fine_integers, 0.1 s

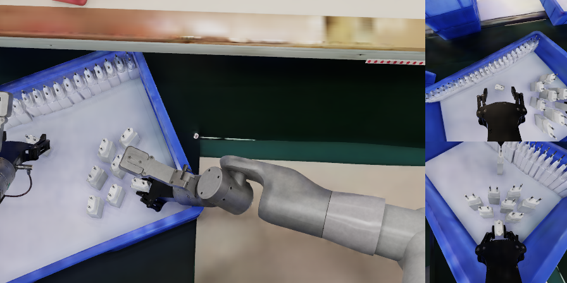R 367 165 42, 18 65 -74, 96 -27 0, 21. L 435 401 129, 67 6 -74, -1 -100 -9, 70. Camera 120 17 1102, 32 1 -95, 3 -100 0
36690,16466,4151,-20592,-15622,-7919,2138,43510,40086,12942,-28553,711,-10997,7000

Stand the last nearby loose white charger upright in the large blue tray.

36636,16503,4073,-20603,-15625,-7903,3416,43505,40098,12919,-28554,706,-10996,7058
